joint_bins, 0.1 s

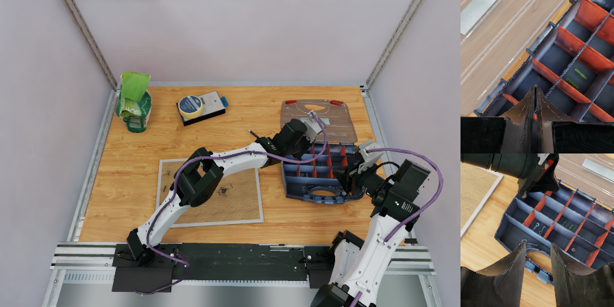R joints -36 38 43 -51 -57 -41, 208 -291 225, 79 47 -40, 51 -86 1, 29. L joints -56 140 111 -1 0 0, 373 -240 95, 49 -72 -49, -83 -56 0, 2. Camera -155 14 969, 49 2 -87, 1 -100 -2

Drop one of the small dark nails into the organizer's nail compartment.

128 128 128 128 128 128 86 128 128 128 128 128 128 0
